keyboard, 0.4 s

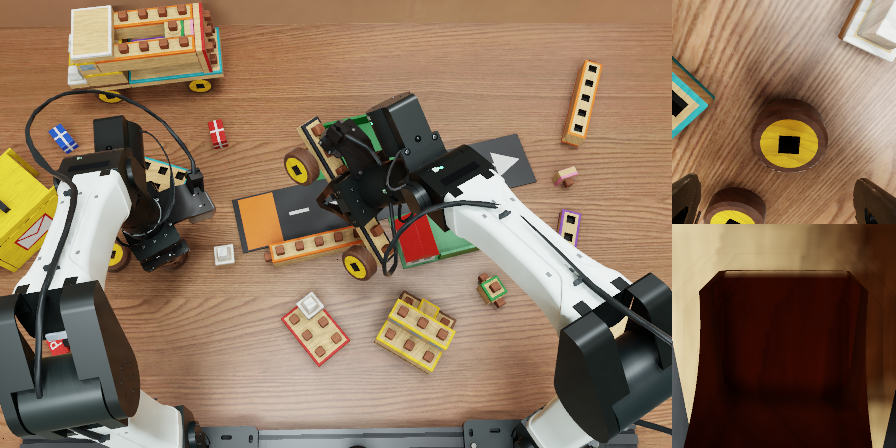R -5 746 310, -65 74 15, 60 39 70, 27. L -265 827 274, -1 100 3, 51 3 -86, 75. Camera 899, 0 94 34, 100 0 0

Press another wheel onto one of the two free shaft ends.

R> x27 L> d1 s2 x1
